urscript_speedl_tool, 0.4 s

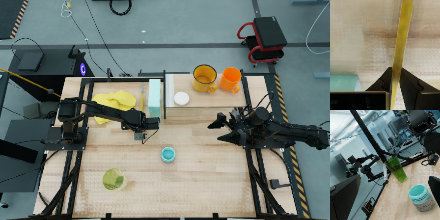R 201 792 258, -95 -10 -29, -30 55 78, 80. L -140 987 380, -2 92 40, -100 -1 -1, 9. Camera 1012, -1 91 42, 100 1 0

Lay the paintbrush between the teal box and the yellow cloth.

speedl(in_tool([0.000, 0.000, 0.000, 0.00, 0.00, 0.00]), a=5) # right
rq_move(0) # right
speedl(in_tool([0.004, -0.004, 0.018, 0.00, 0.00, 0.00]), a=5) # left
rq_move(255) # left
